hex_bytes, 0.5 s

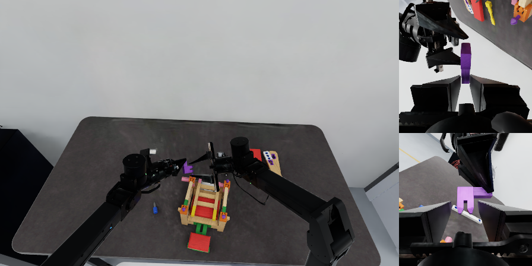R -15 647 394, -98 21 -2, -14 -56 82, 38. L -50 624 410, 75 25 62, -56 73 39, 12. Camera 886, 1 75 66, 100 -2 0

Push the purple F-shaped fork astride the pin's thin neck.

7EA7E86AD7F27E67FA87F8208178067F780A7FAFFF
